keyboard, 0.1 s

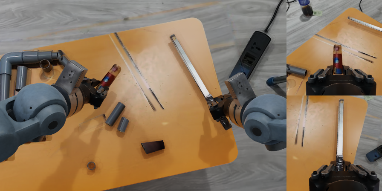R 182 1046 293, -21 91 37, 86 -1 50, 20. L -101 993 319, 30 85 43, 82 0 -57, 24. Camera 1084, 0 96 28, 100 0 0

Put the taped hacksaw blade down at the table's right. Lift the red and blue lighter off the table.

R> d3 f6 s1 x20 L> d6 r2 s1 e4 x24
